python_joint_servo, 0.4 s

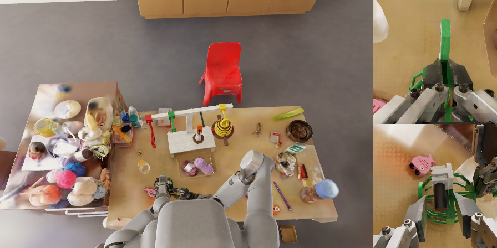R joints 6 71 -122 98 24 0 51, 282 98 87, 35 82 -46, 74 6 67, 34. L joints 70 -57 16 -113 -52 20 -58, 367 139 89, 67 5 -74, 8 -100 1, 8. Camera 32 10 1451, 46 -1 -89, -4 -100 -1
right.servo_j([0.101, 1.246, -2.124, 1.703, 0.425, -0.002, 0.883])
right.gripper.move(0.034)
left.servo_j([1.230, -1.001, 0.276, -1.978, -0.900, 0.349, -1.014])
left.gripper.move(0.008)

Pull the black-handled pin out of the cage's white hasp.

right.servo_j([0.101, 1.247, -2.123, 1.702, 0.425, -0.002, 0.882])
right.gripper.move(0.000)
left.gripper.move(0.000)
